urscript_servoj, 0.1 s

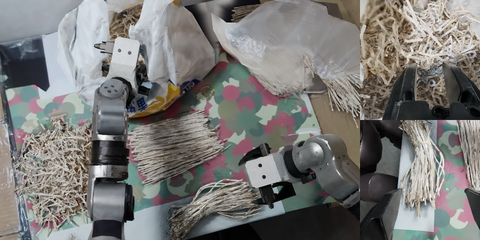R joints -7 -65 6 -32 14 27 74, 170 -131 106, -5 59 -81, 100 8 0, 69. L joints -68 4 1 49 6 48 -21, 453 33 84, 63 -36 -69, -48 -88 2, 26. Camera 80 22 989, 26 -6 -97, -21 -98 0
servoj([-0.1136, -1.1338, 0.1059, -0.5637, 0.2514, 0.4761, 1.2878]) # right
rq_move(39) # right
servoj([-1.1820, 0.0633, 0.0124, 0.8633, 0.1024, 0.8420, -0.3583]) # left
rq_move(173) # left

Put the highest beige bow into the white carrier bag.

servoj([-1.1961, 0.0557, 0.0041, 0.8582, 0.1075, 0.8447, -0.3558]) # left
rq_move(177) # left
